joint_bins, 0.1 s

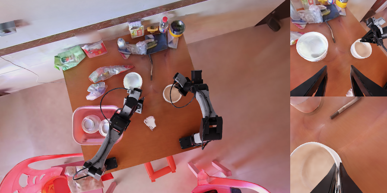R joints -11 102 62 -36 -36 -45, 363 -279 72, 30 54 -79, 66 -71 -23, 6. L joints -45 103 97 -43 3 -16, 342 -40 239, 44 -50 -75, -55 -81 22, 44. Camera 255 -58 1461, 7 -1 -100, -27 -96 -1

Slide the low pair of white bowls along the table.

128 128 128 128 128 128 102 128 128 128 128 128 128 111
